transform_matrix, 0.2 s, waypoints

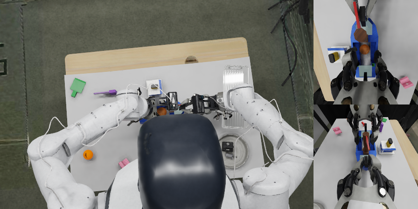R 322 -94 98, -1 94 -35, 100 1 0, 11. L 317 -8 85, 0 -48 -88, -100 -1 1, 45. Camera 93 29 1625, 16 -1 -99, -9 -100 0
right matrix: -0.003 1.000 -0.007 0.322 0.354 0.008 0.935 -0.094 0.935 0.000 -0.354 0.098; gripper: 0.011
left matrix: 0.012 -1.000 -0.002 0.317 -0.877 -0.009 -0.481 -0.008 0.481 0.008 -0.877 0.085; gripper: 0.045

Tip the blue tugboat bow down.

right matrix: -0.002 1.000 -0.009 0.322 0.355 0.009 0.935 -0.094 0.935 -0.001 -0.355 0.098; gripper: 0.000
left matrix: 0.014 -1.000 0.008 0.319 -0.830 -0.016 -0.557 0.005 0.557 0.001 -0.830 0.111; gripper: 0.046
